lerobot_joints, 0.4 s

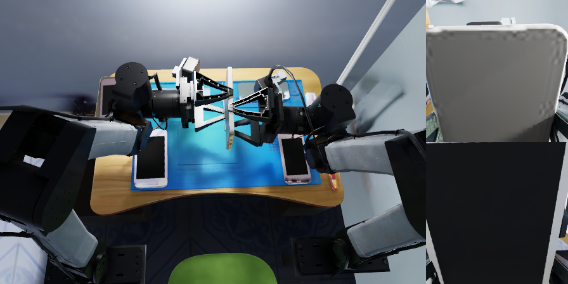R joints 16 95 26 71 -70 94, 262 -31 173, 7 100 1, -3 2 -100, 83. L joints -21 104 40 62 69 -90, 296 -14 172, -1 -100 -1, 3 -1 100, 83. Camera -10 40 723, 37 -5 -93, -4 -100 3
{"right_j1.pos": 16.1, "right_j2.pos": 95.3, "right_j3.pos": 26.0, "right_j4.pos": 71.4, "right_j5.pos": -70.2, "right_j6.pos": 93.8, "right_grip.pos": 84, "left_j1.pos": -21.2, "left_j2.pos": 103.9, "left_j3.pos": 40.0, "left_j4.pos": 62.2, "left_j5.pos": 69.1, "left_j6.pos": -90.0, "left_grip.pos": 84}

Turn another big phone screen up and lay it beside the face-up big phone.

{"right_j1.pos": 16.2, "right_j2.pos": 95.1, "right_j3.pos": 25.9, "right_j4.pos": 71.2, "right_j5.pos": -69.7, "right_j6.pos": 94.2, "right_grip.pos": 42, "left_j1.pos": -21.2, "left_j2.pos": 104.0, "left_j3.pos": 40.1, "left_j4.pos": 62.3, "left_j5.pos": 69.1, "left_j6.pos": -90.0, "left_grip.pos": 99}
